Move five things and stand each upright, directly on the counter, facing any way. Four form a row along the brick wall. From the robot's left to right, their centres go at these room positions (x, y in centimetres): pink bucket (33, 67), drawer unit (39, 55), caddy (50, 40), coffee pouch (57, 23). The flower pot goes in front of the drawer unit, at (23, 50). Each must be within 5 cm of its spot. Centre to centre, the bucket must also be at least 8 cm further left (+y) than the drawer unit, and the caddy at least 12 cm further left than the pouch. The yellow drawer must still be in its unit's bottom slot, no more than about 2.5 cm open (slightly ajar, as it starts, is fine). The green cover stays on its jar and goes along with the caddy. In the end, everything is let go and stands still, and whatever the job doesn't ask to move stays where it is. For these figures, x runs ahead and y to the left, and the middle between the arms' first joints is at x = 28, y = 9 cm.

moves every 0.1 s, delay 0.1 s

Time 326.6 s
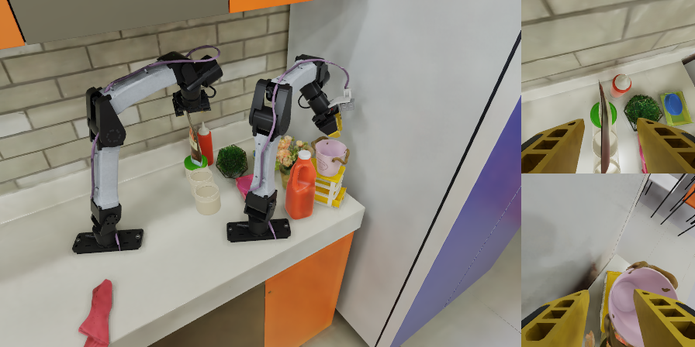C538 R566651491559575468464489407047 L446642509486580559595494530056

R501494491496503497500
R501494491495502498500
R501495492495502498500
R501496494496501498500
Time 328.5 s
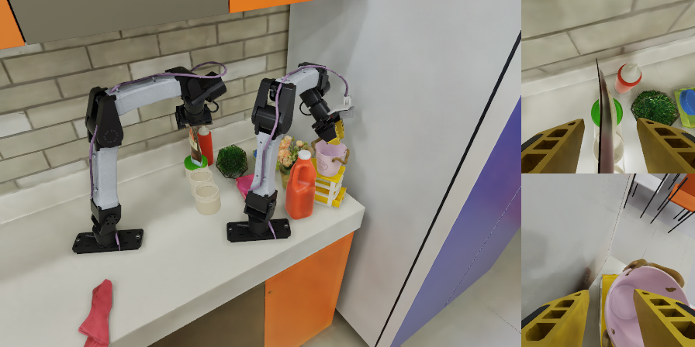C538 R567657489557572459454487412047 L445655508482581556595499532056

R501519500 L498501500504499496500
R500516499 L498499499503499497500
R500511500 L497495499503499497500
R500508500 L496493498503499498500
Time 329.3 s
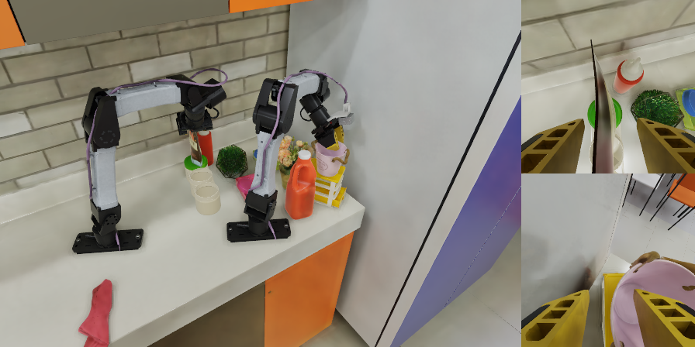C538 R567662489556571459452488413047 L446659508484581557595497532056

R499504498 L495491498
R499502499 L497494499
L498499500
L499502500
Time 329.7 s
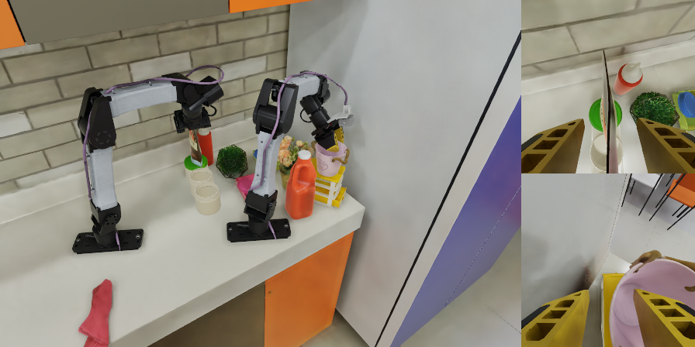C538 R567664489556571458452487413047 L445657508485579559594494533056

L500502500
hold
hold
R499500500500500500460 L501501500499500500460
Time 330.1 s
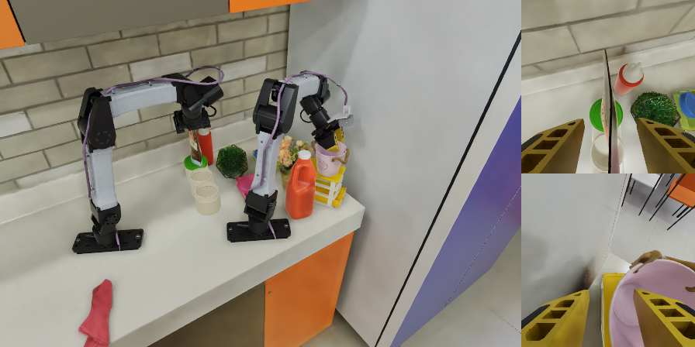C538 R567664489556571458452487413047 L444657508484579559594494533056

R500500500500500500460 L501501500499500500460
R500500500500500500473 L501501500499500500464
R500501501500500500486 L501501500499500500484
R500501501500500500486 L500501500499500500491
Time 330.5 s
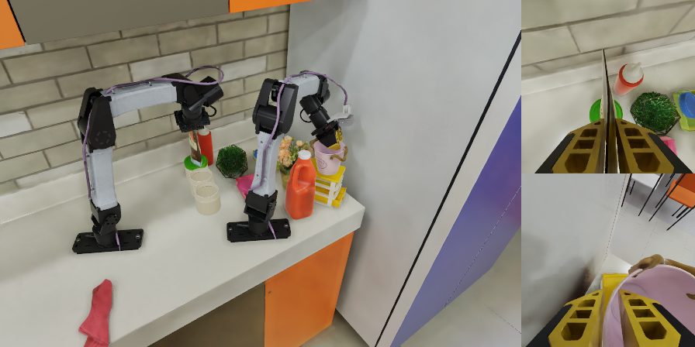C538 R567663488556571458452487413015 L444657508484579559594494533009

R500501501500500500486 L500501500499500500492
L501501500499501500493
L501500500499501500493
R500500501 L500499500
R499498500 L500498499499500501494
R499491501499499501490 L499492499
R499485501499498501490 L498487499
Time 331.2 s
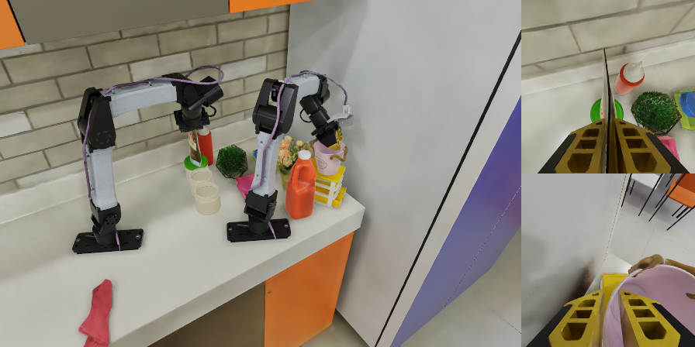C538 R567663488556571458452486413014 L444656507483580558594496533007

R498475504499492502490 L493482497
R497469507499487502488 L488479494
R491462509498478502490 L479480491
R486455510498470502490 L473478489501499498494
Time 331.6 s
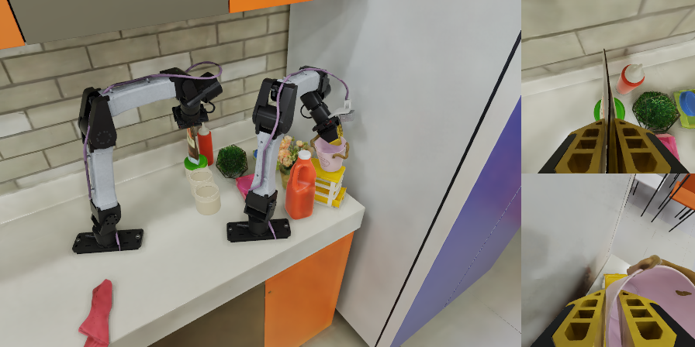C538 R567658490558572462458486410011 L442653506482580557594497533007

R477452512499463501490 L463481487502498497494
R472454515500458500490 L456489486502497498494
R465462516499456499490 L454504487501497500494
R460471517497454499490 L457512490501498500494
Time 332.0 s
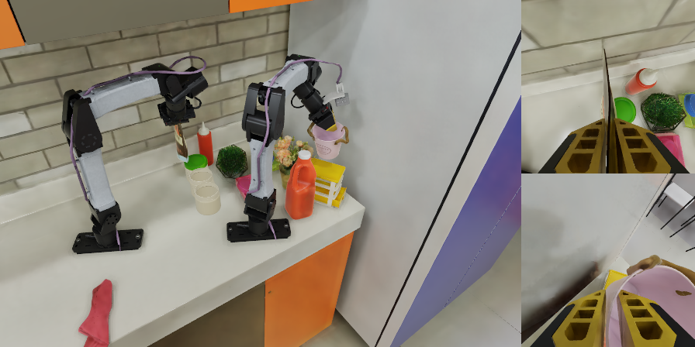C538 R558644493567573486492488401011 L430649502482580557593495537007

R455478517497454499490 L461518494502498499494
R452480517498454499490 L464519497503498498494
R448483514499454499490 L467520500504498497494
R445484512500454499490 L469522501505498497494
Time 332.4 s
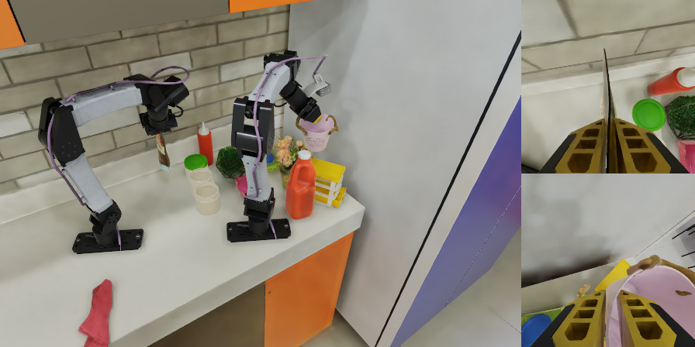C538 R545640496567574511531486406011 L417656499478581555591497541007

R443488507501454499490 L472525502505498497494
R441490504501455499490 L474526503505498497494
R440492499501455499490 L479526504505499497494
R440493496502455499490 L483526505505499497494
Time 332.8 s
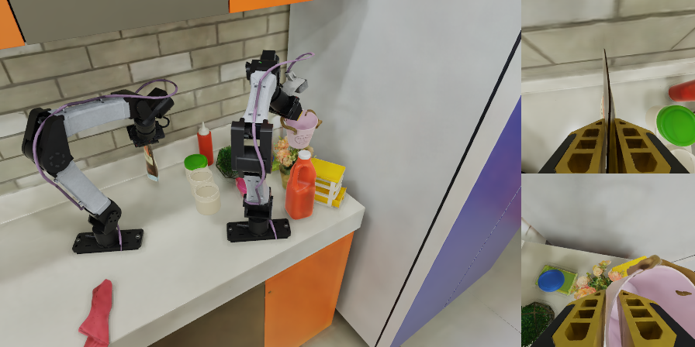C538 R524637496552574542573487432011 L405667497475581553589497546007

R441497491501456499490 L490524505505500497494
R441500487501456499490 L494522506505501497494
R442502483501456499490 L498516506505501497494
R443504481501456499490 L500512506505501498494
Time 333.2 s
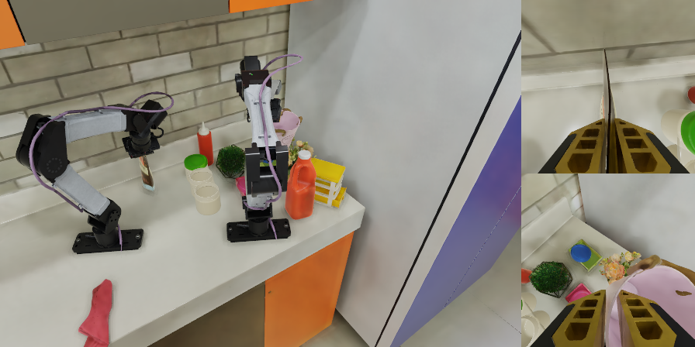C538 R506638491529574561595488470011 L401676496475581552588498547007

R446505479501457499490 L502507506504501498494
R447505477502457500490 L501505505504501498494
R449506476502457500490 L501502504504501499494
R449507475502457501490 L500502503503501499494
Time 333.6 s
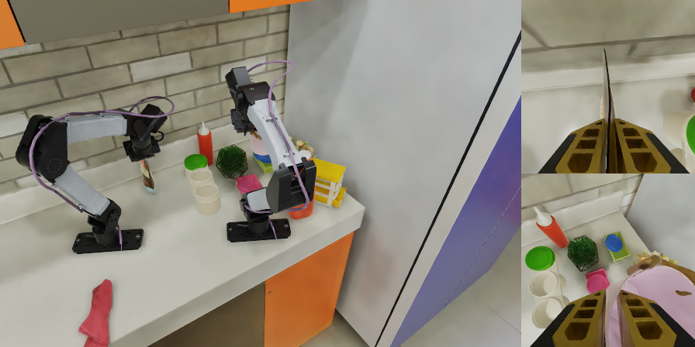C538 R489641482499573568598488514011 L401678497475581554588496547007

R450506473502457501490 L500502502
R451506471503457502490 L500502502
R451506469503457503490 L499501501
R452505468504457504490 L499502501
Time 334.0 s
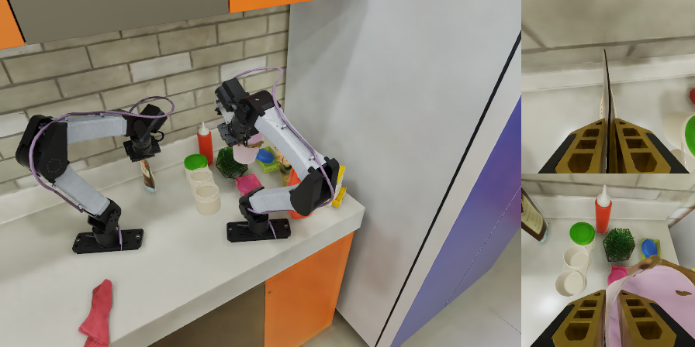C538 R477646474474575561585488551011 L401678497476580554588495546007

R451503467504457505490
R450502465504456507490
R450502462504456508490
R451503459504455509490
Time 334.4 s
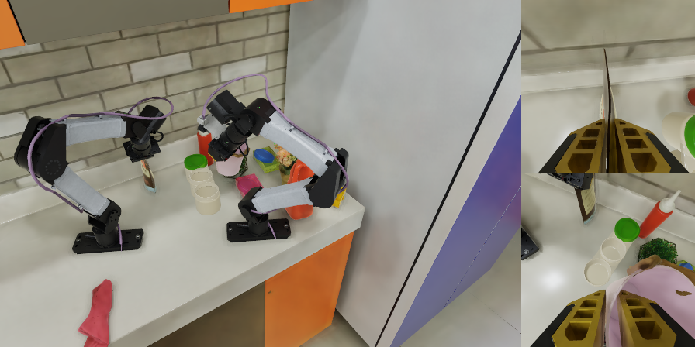C538 R463653461450577540551489585011 L401678497476579556589494546007

R451503456504454509490
R452504454503454510490
R453506452503453511490
R454509450502452511490
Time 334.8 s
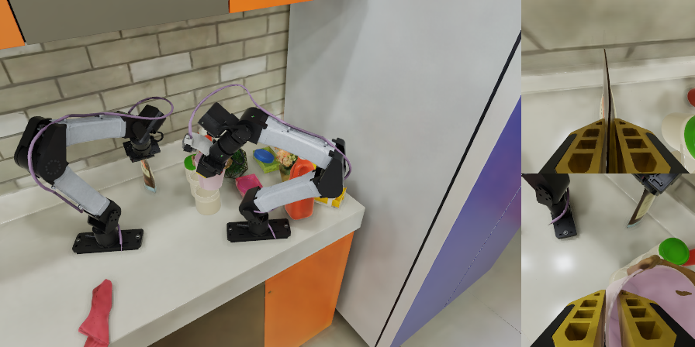C538 R453660448437576515511489599011 L401678497477579556589494546007

R457515449502451511490
R459518449502451512490
R464523453502452513490
R468525456501453513490
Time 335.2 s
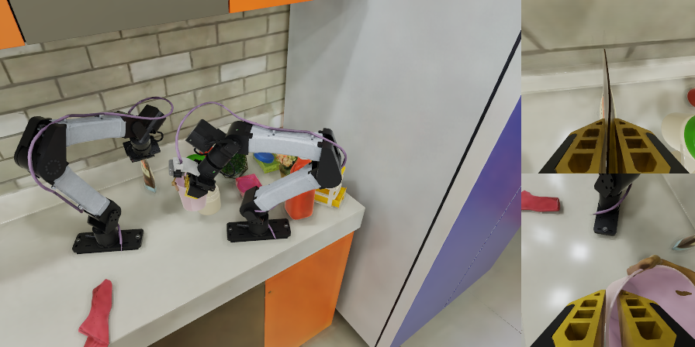C538 R445672437438578490473491596011 L401678497477579556589494546007

R475526463500459513490
R479525468499464514490
R484520476499472514490
R486516481498479514490
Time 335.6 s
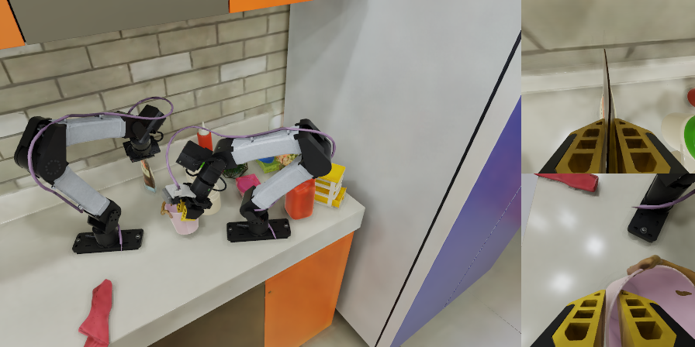C538 R442687429447579469443494582011 L401678497477579556589494546007

R487507487498485513490
R492507490498490509490
R497506491498493505490
R500507492497494502490
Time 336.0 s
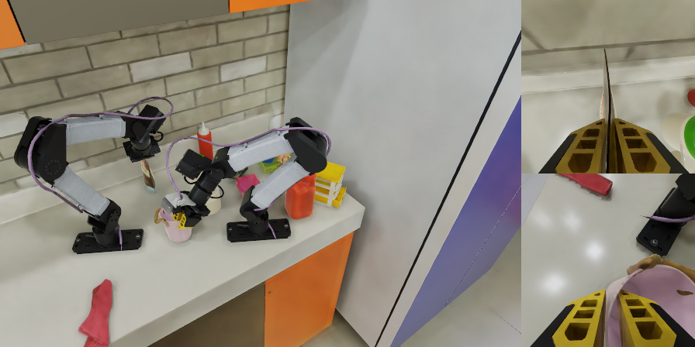C538 R439691427443573463435487575011 L401678497477579556589494546007

R503506492497496499490
R504506492497496498490
R506506492496496497490
R506506493496497497490
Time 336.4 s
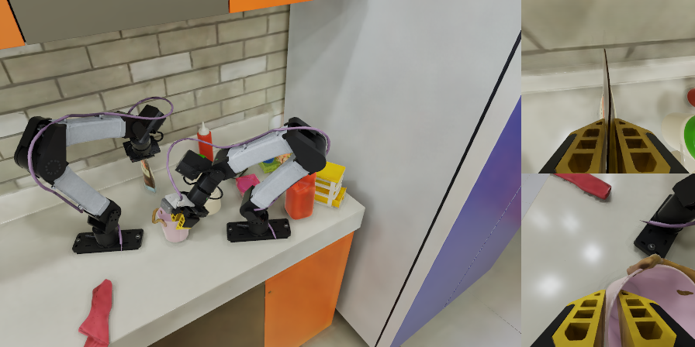C538 R438692426441572463434484574011 L401678497477579556589494546007

R506506493497497497490
R507506492497496497490
R507506494497497496490
R507506494497497496490
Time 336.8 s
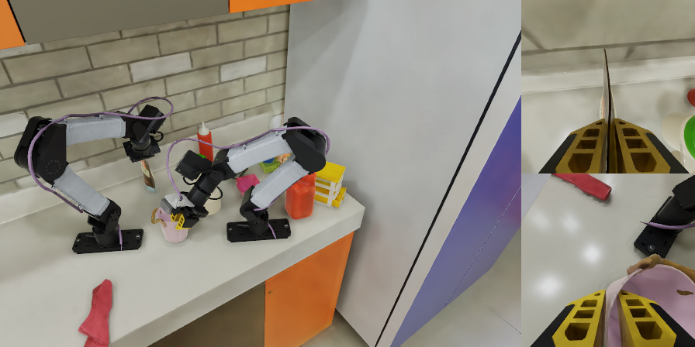C538 R438692426441571462434484573011 L401678497477579556589494546007

R507506495497498496490
R507506496497499496490
R507505496498499496490
R507505497498499496490
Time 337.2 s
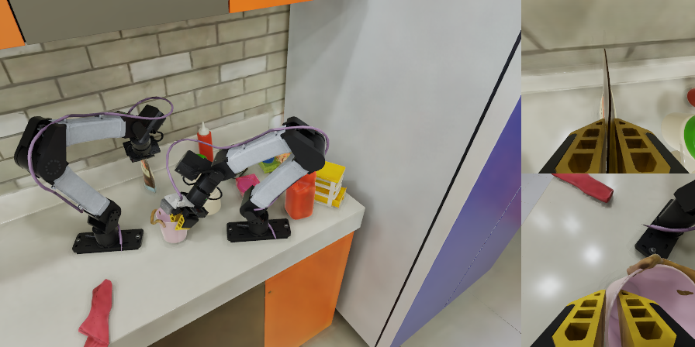C538 R437691426441570461433484572011 L401678497477579556589494546007

R507506497498500496490
R508505497498500496536 L500500500500500500540
R508505497498500495536 L500500500500500500540
R506497498499500496526 L500497500500500500536
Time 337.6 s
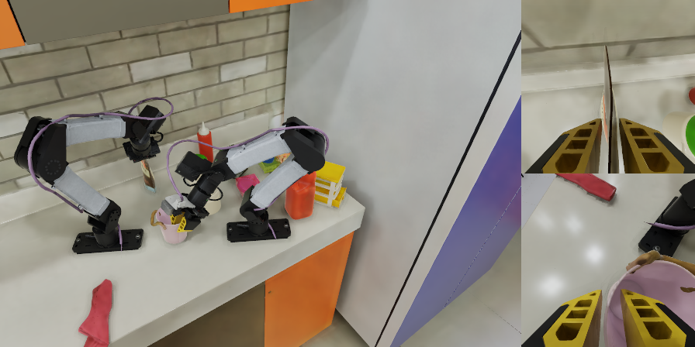C538 R441695424446573458431491572045 L401680496476581554589496546045

R496483501500500501500 L501491504502499500510
R494468504501502504500 L501483504502499500505
R492456507502503506500 L501474505
R500448515503507508500 L503459506503500500500
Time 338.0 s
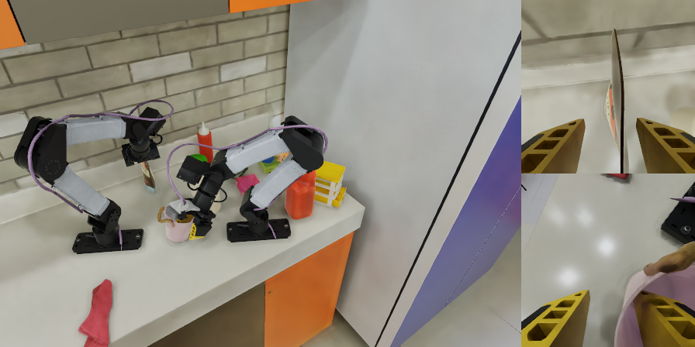C538 R445694424453577457431499572046 L400679494475582551589498546054

R510447523504511507500 L504450506502501501500
R524454534506518505500 L512443506502506503500
R534460539508521503500 L519442505500511505500
R540467543510525502500 L534454504499518507500
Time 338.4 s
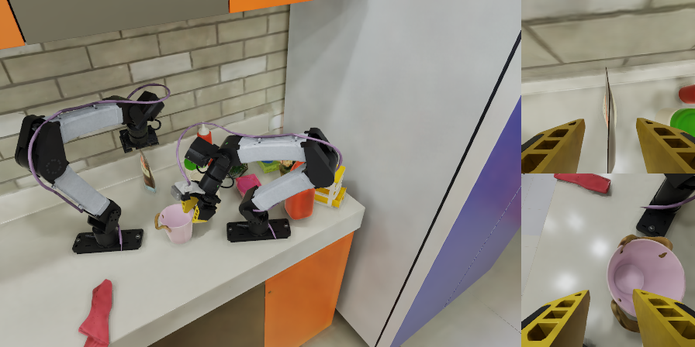C538 R451681433443576469447495585046 L403663497477581554591497542054

R543470543512525500500 L545464504498523509500
R541472542513525499500 L558488503498526508500
R537471541515523498500 L565504504499527507500
R535469542516521498500 L566526503500525504500
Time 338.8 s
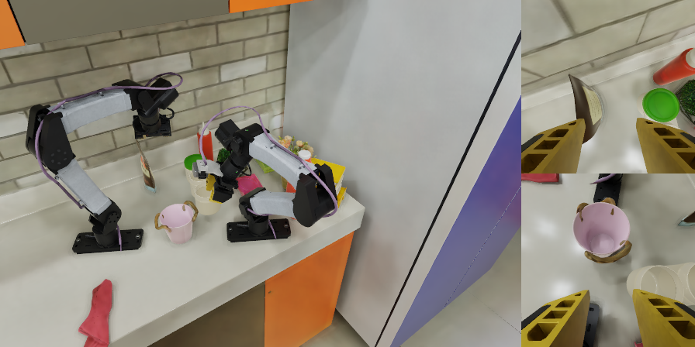C538 R463676446440580494480493598046 L417658496484583554598505521054

R533468544516521497500 L567539504500524500500
R537467549513522496500 L558548502500521499500
R539467551512521496500 L551550500500519498500
R546466553511522497500 L542540500501515497500
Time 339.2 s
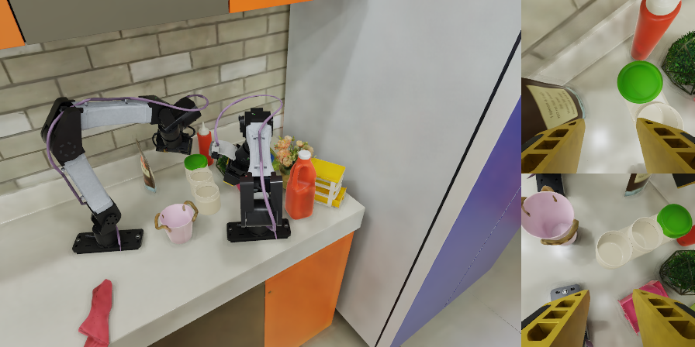C538 R477667463448582522522488597046 L433676492492586550599512494054

R551466554510522497500 L535532500502512496500
R556466553509522499500 L527515504503508495500
R560466553507522500500 L520504506504505495500
R564468550507522503500 L516496507505503496500
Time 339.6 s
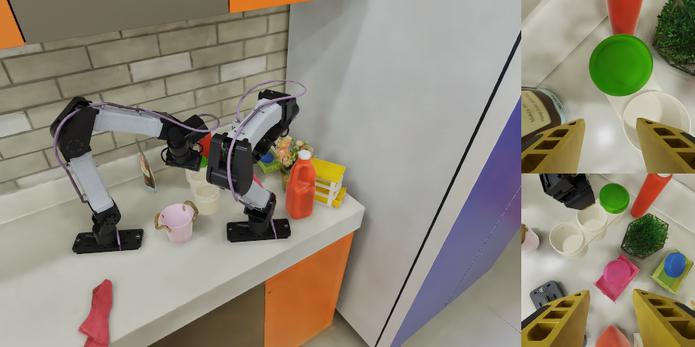C538 R495659479454581537551490585046 L438686490497587548598511485054

R567469549506522504500 L513495507505502497500
R570474546508522505500 L511496505504502497500
R571478545509522507500 L510496505503501498500
R568485538510521507500 L508497504503501499500
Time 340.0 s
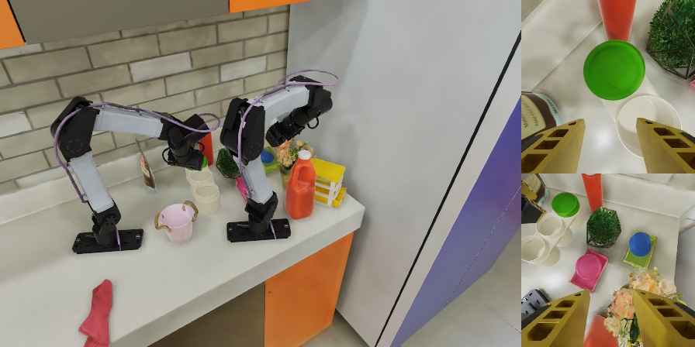C538 R516655493455576547573500569046 L440685491500587550598509484054

R566490534511520507500 L505498503
R556495525510516505500 L503496503
R549496519510514502500 L501495503
R532493513509508498500 L500496503
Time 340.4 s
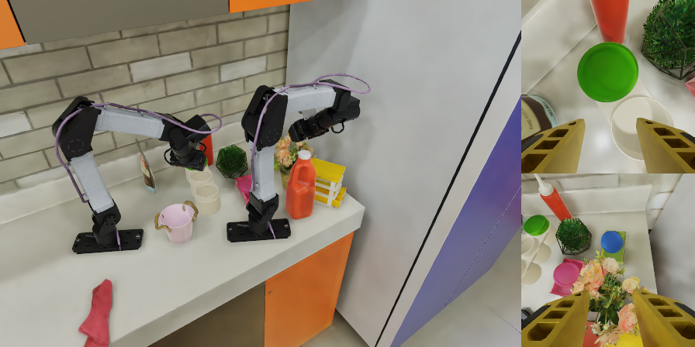C538 R532657499456570557584509554046 L442685491501586551598509483054

R520489510509504495500 L500496502
R513486509508501493500 L501497502
R511487508507500493500 L501497501
R510488507506500492500 L501498501
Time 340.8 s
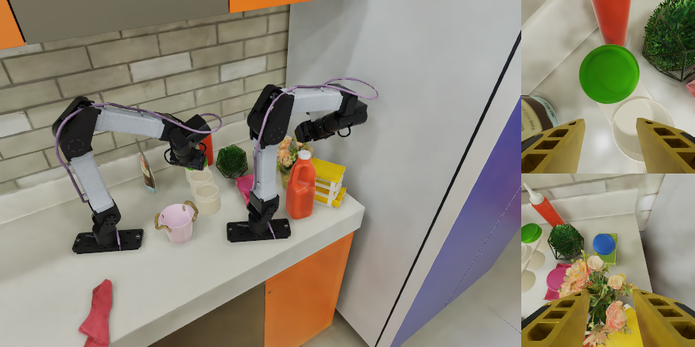C538 R536658500457566561586511550046 L442685492500586552598509484054

R511488506505500492500
R509490505504500493500
R506493503503500495500
R502497501502500497500
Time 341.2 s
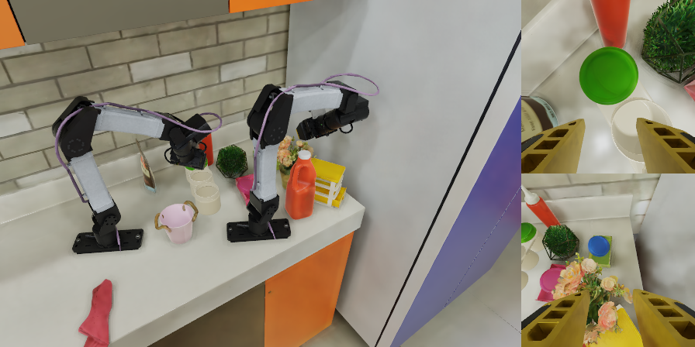C538 R539655502460566564586504550046 L442684492500585552598509484054

hold
hold
R499498499
R499499498
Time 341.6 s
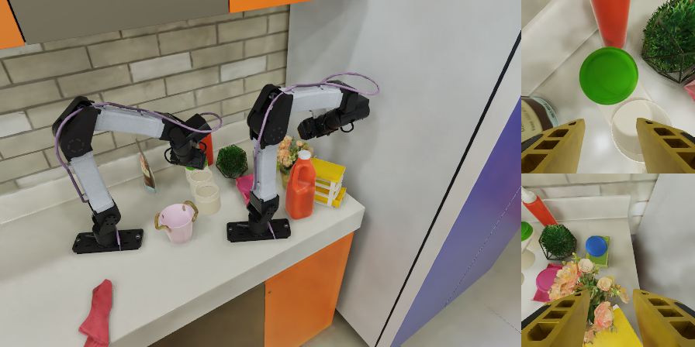C538 R539655502461566564587502550046 L442684492500585552598509484054

R499499499
hold
hold
hold
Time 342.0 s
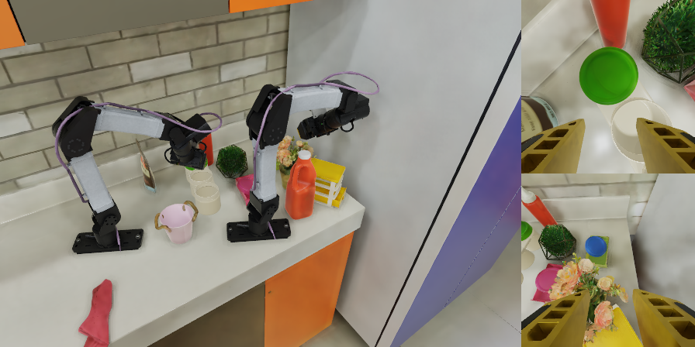C538 R539655502462566564587502550046 L442684492500585552598509484054

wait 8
R500505503500502500500 L501503500500499499487
R501508507500503500500 L503507500501499498487
R499515511500504499500 L503515499501499498493
R497519516501504498500 L504523498
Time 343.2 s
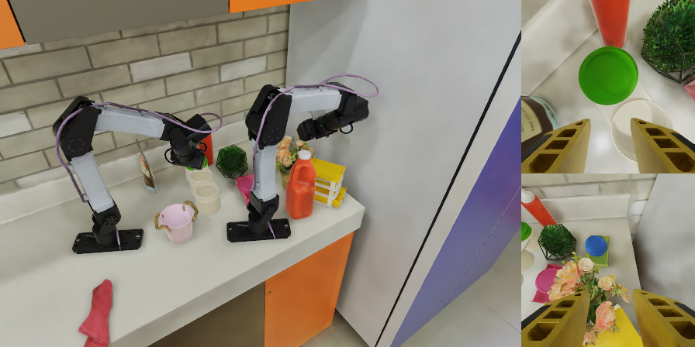C538 R539657502462566565588503548046 L443685492501585552598508484042

R495522515501503498500 L500528497500498500500
R498522514502503497500 L499528497
R503521511502503497500 L498521498
R504521509501502497500 L497516499500498499500
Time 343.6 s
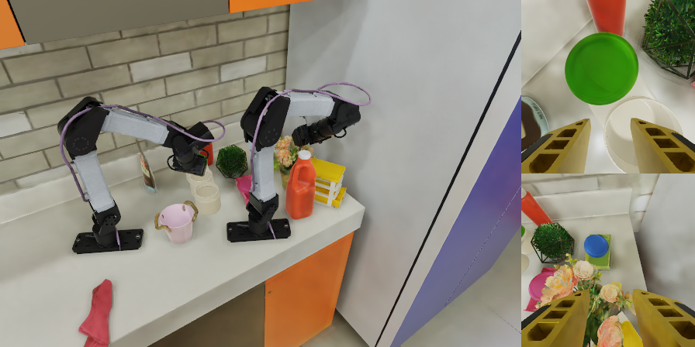C538 R535665505462566565588505546046 L443692491500586551598509484042

R505519507501501497500 L497511499
R505517506501501497500 L497508500
R504515505 L496507499
R503512504 L496507498
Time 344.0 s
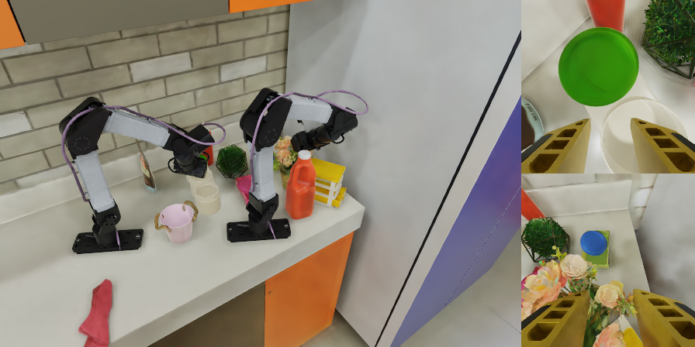C538 R535671505463566566589504546046 L443693491501586552598508484042

R504508504 L495507498
R503505504 L495508498
R502503503 L496506498
R502503503 L497503500
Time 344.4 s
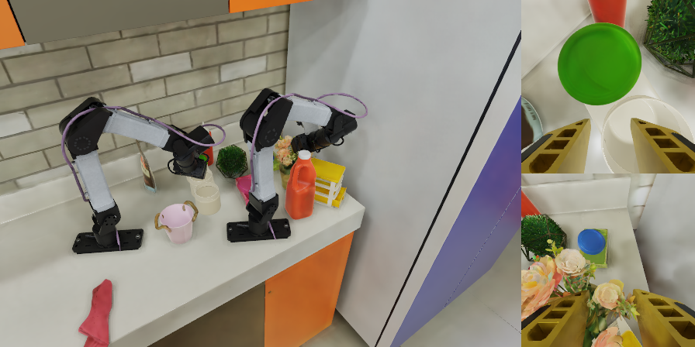C538 R535672505464565567589502545046 L443694491500586551598509485042

R501503502
R501503502
R501503502
R502503501
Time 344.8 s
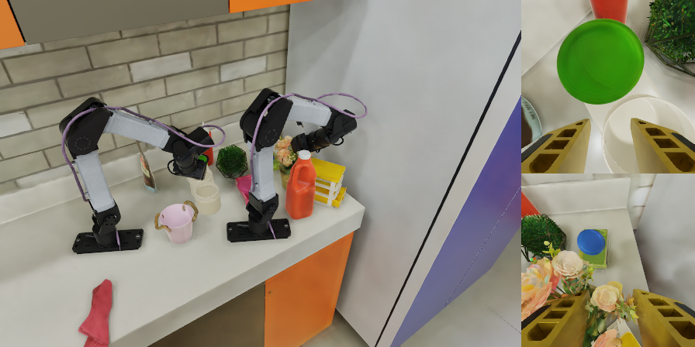C538 R535672506464565567589502546046 L443695490500586551599508485042

R502502500
R502502500
R501502499
hold
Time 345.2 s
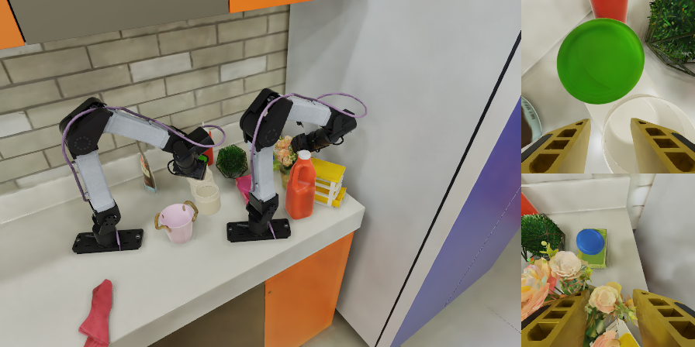C538 R535672506465566567589502545046 L443695490500586551599508485042

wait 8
R501501500499500500495
R501501500499500500495
R501501500499500500490
R500501500499500501490
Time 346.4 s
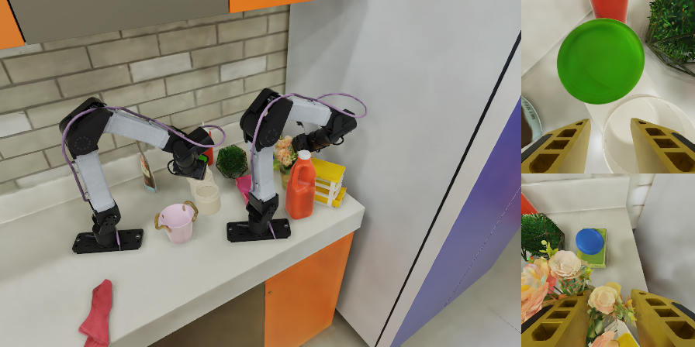C538 R536673506465566566589502545038 L443695490500586551599508485042

R499500499499500501490
R500500500500500500490
R500499500500500500490
R501499501501500500490
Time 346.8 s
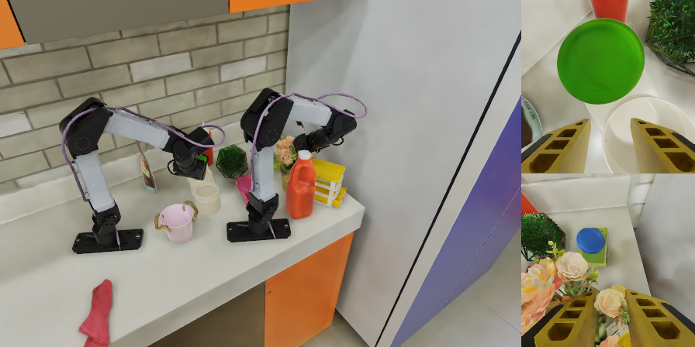C538 R535673506465566566589503545025 L443695490500586551599508485042

R501499501501500500490
R501499501501500500495
R501499501501500500495
R501499501501500500495
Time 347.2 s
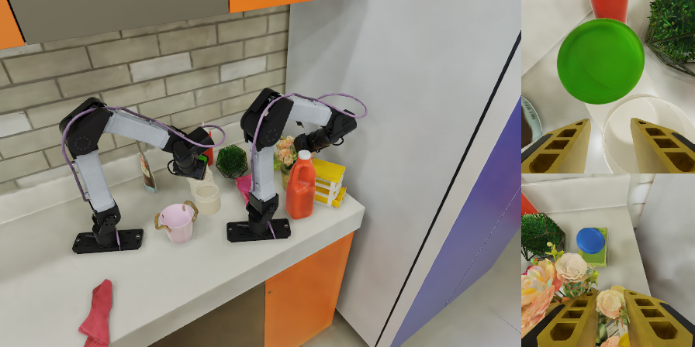C538 R536673506465566566589503545025 L443695490500586551599508485042

R500499501501500500505
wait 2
R499497501 L500500499500500500460
R499495501500500500500 L500500500500500500460
R497489502 L499499499500500501481
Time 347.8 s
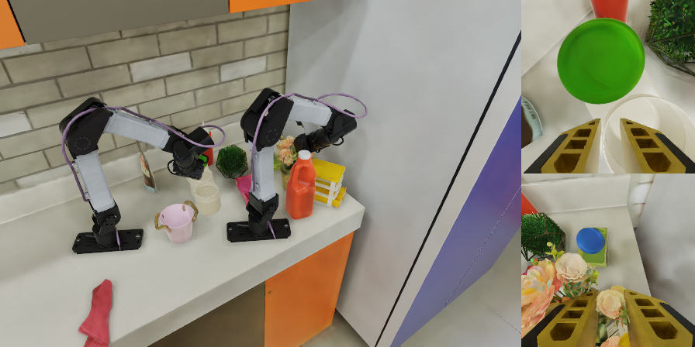C538 R536673506465566566589503545025 L442695490500586551599509485007

R495483503499500501500 L498498498500500501494
R489473505 L497492497499500502494
R483466506500502503500 L495487496499499502494
R474461504500503503500 L494472494499496502494
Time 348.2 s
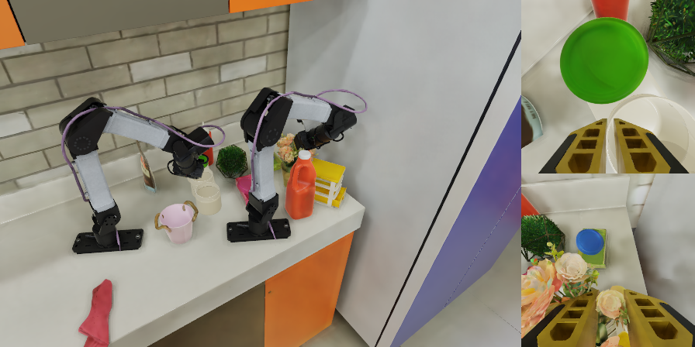C538 R535669508465568565589503546025 L442695490499586551599509486007

R468457501500504502500 L494459492499494502494
R462454497501504501500 L496442491500491500494
R459456493501504502500 L495431490502490499494
R456464488501504502500 L487424488502489499494
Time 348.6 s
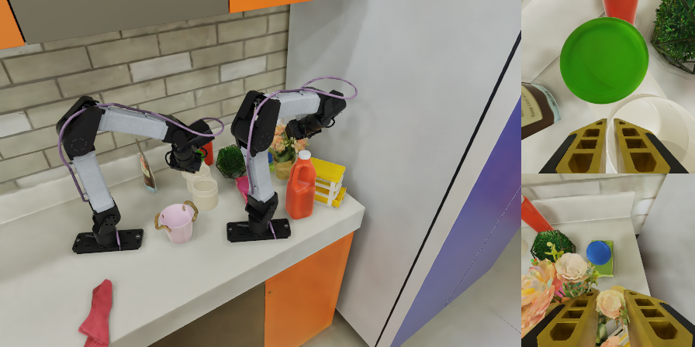C538 R525659509466568565589502545025 L441682488494587549599512491007

R454470484500504503500 L478422486501490501494
R452478480499503503500 L466423487501492501494
R452485478498503503500 L458425489500495502494
R453491477498504503500 L447433490500496502494
